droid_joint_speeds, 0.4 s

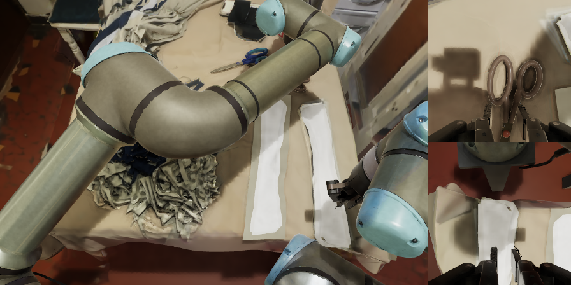R joints 55 -135 146 -102 -91 -31, 230 -298 126, 0 0 -100, 5 100 0, 19. L joints 43 -26 34 -100 -93 -118, 683 -262 36, -2 -5 -100, -95 32 0, 33. Camera 41 -2 751, 47 -3 -88, -3 -100 2

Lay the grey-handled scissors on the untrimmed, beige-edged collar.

[0.00, 0.00, 0.00, 0.00, 0.00, 0.00, 0.78, 0.00, -0.02, 0.13, -0.06, 0.08, 0.19, 0.62]
